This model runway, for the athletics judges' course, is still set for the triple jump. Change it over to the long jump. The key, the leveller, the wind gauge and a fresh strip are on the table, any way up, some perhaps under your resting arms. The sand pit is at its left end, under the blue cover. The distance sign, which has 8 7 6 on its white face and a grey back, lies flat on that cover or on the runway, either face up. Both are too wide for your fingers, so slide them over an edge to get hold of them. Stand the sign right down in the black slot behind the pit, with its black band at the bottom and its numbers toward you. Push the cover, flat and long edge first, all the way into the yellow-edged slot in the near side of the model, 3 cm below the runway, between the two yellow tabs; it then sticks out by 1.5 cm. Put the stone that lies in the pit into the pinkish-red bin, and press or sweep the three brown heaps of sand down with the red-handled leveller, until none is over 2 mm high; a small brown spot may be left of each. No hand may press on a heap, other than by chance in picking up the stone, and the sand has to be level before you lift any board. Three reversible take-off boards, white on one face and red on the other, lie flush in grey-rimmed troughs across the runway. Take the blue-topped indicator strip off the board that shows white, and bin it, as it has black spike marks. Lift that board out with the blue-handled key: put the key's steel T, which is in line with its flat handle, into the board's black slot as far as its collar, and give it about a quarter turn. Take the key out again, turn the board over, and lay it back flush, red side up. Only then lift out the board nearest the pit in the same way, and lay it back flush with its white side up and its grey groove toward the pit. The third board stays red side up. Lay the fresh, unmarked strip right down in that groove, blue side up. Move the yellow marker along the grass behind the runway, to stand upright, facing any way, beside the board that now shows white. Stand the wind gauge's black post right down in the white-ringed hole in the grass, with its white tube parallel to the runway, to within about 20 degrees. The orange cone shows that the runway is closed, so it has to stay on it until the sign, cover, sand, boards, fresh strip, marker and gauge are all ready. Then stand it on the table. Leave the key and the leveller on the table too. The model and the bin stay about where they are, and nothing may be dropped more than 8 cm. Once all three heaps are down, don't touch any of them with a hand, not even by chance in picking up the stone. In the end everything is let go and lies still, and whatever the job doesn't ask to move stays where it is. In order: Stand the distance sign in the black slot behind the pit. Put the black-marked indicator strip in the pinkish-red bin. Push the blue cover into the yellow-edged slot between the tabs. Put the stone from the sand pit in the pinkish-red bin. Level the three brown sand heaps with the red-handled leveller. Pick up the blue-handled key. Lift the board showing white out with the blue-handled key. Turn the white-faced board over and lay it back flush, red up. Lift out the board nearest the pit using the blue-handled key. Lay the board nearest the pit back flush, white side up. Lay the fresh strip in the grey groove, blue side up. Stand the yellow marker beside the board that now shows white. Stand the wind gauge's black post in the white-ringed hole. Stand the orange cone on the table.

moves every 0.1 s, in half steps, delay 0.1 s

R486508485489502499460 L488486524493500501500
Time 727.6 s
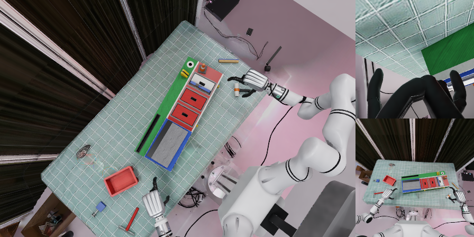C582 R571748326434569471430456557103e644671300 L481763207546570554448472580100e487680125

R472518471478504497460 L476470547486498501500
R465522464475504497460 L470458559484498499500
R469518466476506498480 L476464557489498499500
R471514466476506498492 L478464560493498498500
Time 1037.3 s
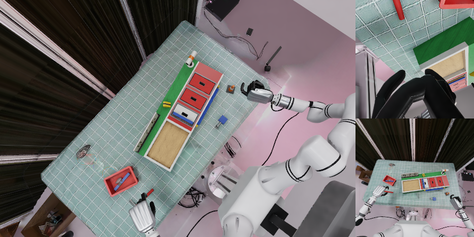C582 R590756334486570570402500480057e659679285 L469742199532580551446472579030e495661110

hold
hold
hold
hold
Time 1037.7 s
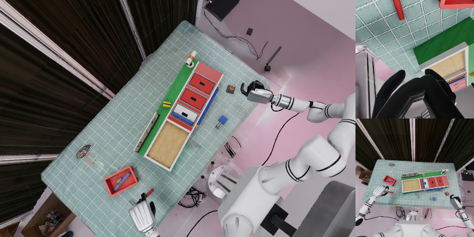C582 R590756334486570570402500480057e659679285 L469742199532580551446472579030e495661110

hold
hold
hold
hold
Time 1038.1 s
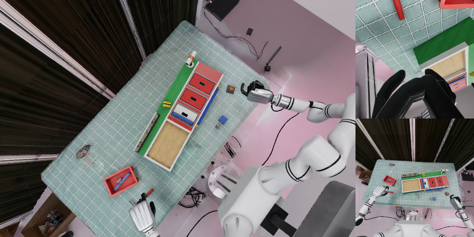C582 R590756334486570570402500480057e659679285 L469742199532580551446472579030e495661110

hold
hold
hold
hold
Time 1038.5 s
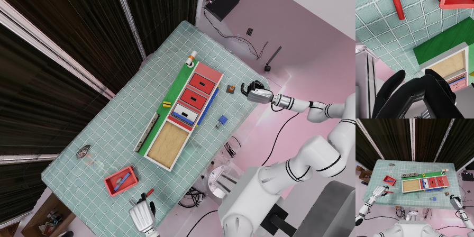C582 R590756334486570570402500480057e659679285 L469742199532580551446472579030e495661110

done
